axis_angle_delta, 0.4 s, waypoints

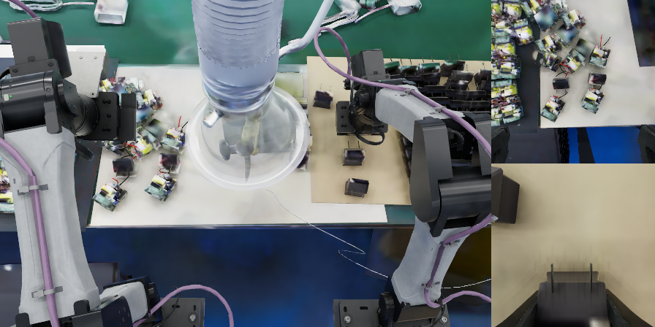R 410 -191 26, 31 -3 -95, -2 -100 2, 40. L 268 274 293, 45 0 -89, -1 -100 0, 90. Camera -86 44 909, 41 0 -91, 1 -100 0

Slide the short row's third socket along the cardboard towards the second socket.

right position: 0.3 0.2 -0.1; rotation: 0.55 -0.65 0.53 2.0; gripper: 3.3
left position: 0.0 0.0 0.0
